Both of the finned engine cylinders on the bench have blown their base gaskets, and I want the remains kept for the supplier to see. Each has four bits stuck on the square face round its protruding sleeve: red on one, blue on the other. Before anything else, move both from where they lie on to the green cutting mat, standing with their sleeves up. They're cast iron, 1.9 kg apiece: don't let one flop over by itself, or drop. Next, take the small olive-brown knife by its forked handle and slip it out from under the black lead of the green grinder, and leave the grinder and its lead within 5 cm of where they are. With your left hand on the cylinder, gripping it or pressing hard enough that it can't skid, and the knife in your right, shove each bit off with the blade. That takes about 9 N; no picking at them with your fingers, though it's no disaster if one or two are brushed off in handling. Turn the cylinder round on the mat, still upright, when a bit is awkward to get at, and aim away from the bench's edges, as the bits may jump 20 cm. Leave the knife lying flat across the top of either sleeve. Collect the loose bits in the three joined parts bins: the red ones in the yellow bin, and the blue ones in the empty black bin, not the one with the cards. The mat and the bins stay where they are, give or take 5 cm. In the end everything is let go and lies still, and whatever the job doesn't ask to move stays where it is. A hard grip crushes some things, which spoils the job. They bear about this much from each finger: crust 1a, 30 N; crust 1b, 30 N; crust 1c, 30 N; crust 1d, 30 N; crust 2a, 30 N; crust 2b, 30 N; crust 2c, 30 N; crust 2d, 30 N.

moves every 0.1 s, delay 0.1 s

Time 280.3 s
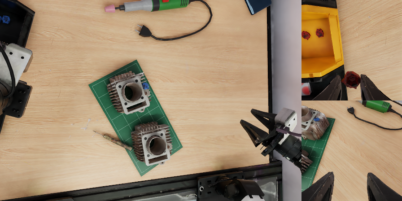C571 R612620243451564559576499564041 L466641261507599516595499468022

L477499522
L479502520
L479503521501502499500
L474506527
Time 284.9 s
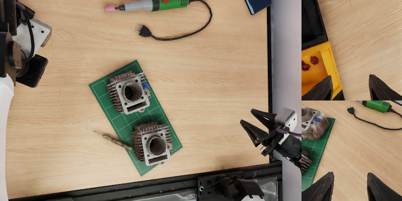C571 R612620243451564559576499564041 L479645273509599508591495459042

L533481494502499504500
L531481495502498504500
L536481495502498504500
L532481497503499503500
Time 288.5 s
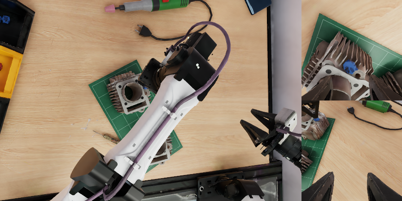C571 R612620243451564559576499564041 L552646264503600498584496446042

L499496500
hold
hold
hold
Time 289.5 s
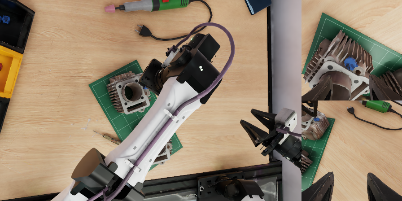C571 R612620243451564559576499564041 L552645264502600499583498444042

L500503499500526500500
L500503499500528500500
L500503499500529500500
L500504499500530500495
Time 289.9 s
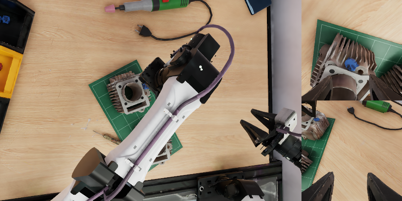C571 R612620243451564559576499564041 L552645264502600499568498427042

L500504499500530500495
L500505499500530500495
L499506498500530501500
L499506498499523501500
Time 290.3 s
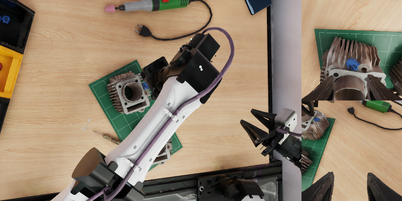C571 R612620243451564559576499564041 L551646264501600499547499412037

L500505498499516500500
L501504499500510500500
L501504499500506500500
L501504499499504500500
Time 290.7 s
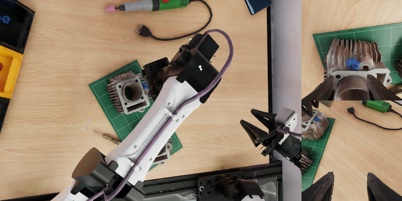C571 R612620243451564559576499564041 L551646264500600499537499407037

L501504499499503500500
L501503499
L501503499
L500503499
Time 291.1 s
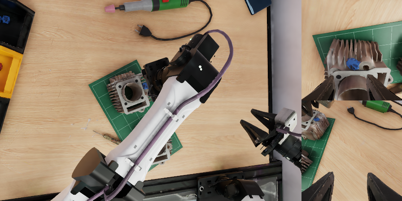C571 R612620243451564559576499564041 L551646264500600499535499406037

L500503499
L501502499
hold
hold
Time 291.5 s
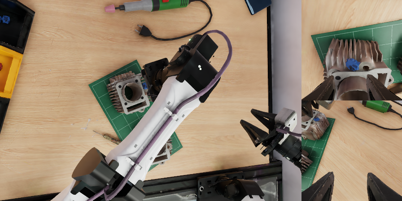C571 R612620243451564559576499564041 L551647264500600499534499406037

hold
hold
L501498500
L501502501495499494500
L500507501490499489500
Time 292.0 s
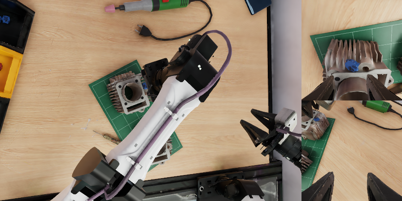C571 R612620243451564559576499564041 L551647264500600498534498406037

L499511503485498484500
L496514504483498483500
L495512505486498486500
L497511502489499490500
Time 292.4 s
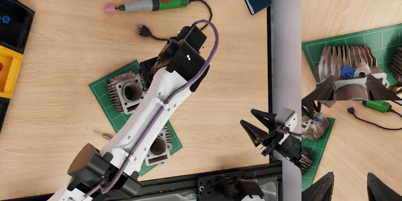C571 R612620243451564559576499564041 L551650265515598485535481408037

L502510497492501493500
L502509496494501494500
L501511497496501496500
L500511497497500497500
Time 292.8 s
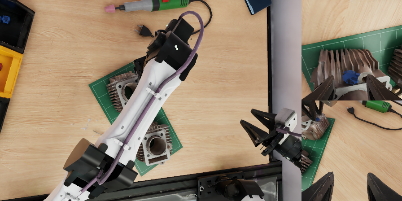C571 R612620243451564559576499564041 L552654264520596479534473410037

L501505499
hold
L499502501
L499502501499500498495
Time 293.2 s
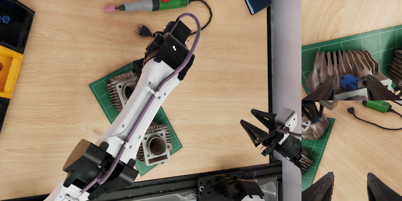C571 R612620243451564559576499564041 L552654263520596479533473410036

L499502501499500498495
L500501500499500498494
L499501499499500499494
L499501499499500499494
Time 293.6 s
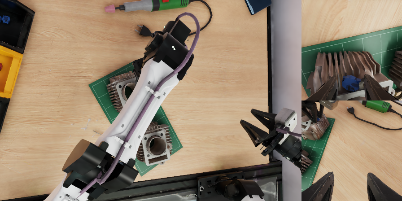C571 R612620243451564559576499564041 L552655264521595479533473410028

L499501498499500500494
L498501498499500500494
L499500497499500500494
L499500497499500501494
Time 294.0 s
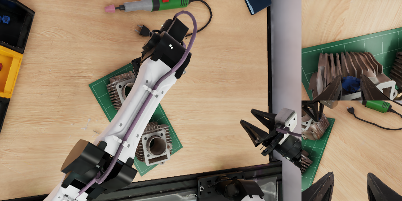C571 R612620243451564559576499564041 L552655265523595479533472410021

L499500498499500501494
L499500499499500501495
L499500499499500501495
L499500499499500501507
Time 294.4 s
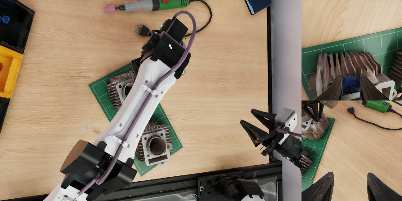C571 R612620243451564559576499564041 L552655265523595479533472410020

hold
hold
hold
hold
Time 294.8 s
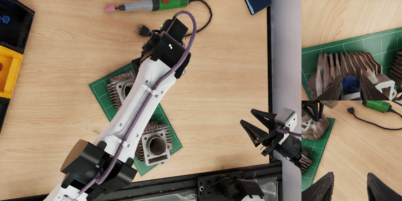C571 R612620243451564559576499564041 L552655264523595479533472410020

hold
hold
L498494500501500501500
L497488502503500501500
